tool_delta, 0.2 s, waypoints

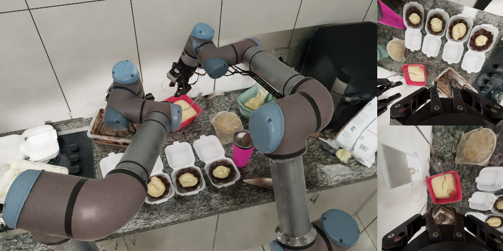R -56 1011 995, -36 93 1, 35 14 -92, 52. L -181 980 837, 0 96 29, -83 17 -53, 33. Camera 1214, 0 78 63, 100 0 0

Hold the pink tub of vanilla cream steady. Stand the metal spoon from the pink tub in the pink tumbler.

R597491461497500468488 L500417568502503492494
